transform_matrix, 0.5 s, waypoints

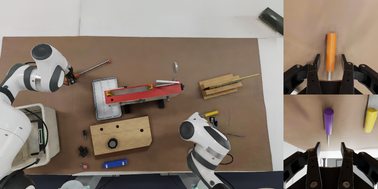R 361 -411 70, -9 -71 -69, 99 -13 0, 47. L 675 396 19, -1 9 -100, 87 48 4, 48. Camera 451 16 885, 13 -3 -99, -1 -100 3
right matrix: 0.090 0.991 -0.095 0.361 0.688 -0.131 -0.714 -0.411 -0.720 -0.001 -0.694 0.070; gripper: 0.047
left matrix: -0.485 0.874 -0.009 0.675 0.870 0.484 0.092 0.396 0.085 0.037 -0.996 0.019; gripper: 0.048

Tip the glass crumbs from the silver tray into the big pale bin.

right matrix: 0.088 0.991 -0.100 0.360 0.690 -0.133 -0.711 -0.411 -0.718 -0.007 -0.696 0.069; gripper: 0.048
left matrix: -0.465 0.885 -0.026 0.673 0.880 0.465 0.096 0.397 0.097 0.022 -0.995 0.014
